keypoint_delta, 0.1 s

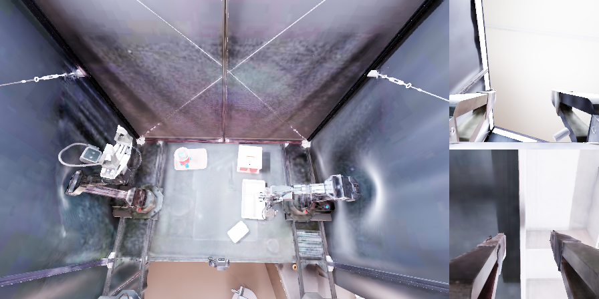R 259 1192 225, 1 100 0, -100 1 7, 33. L -311 504 267, 23 -94 24, -8 -27 -96, 64. Camera 1256, 1 91 42, 100 -1 0

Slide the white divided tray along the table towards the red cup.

R502525502494501500503500499 L500500500500500500500500500
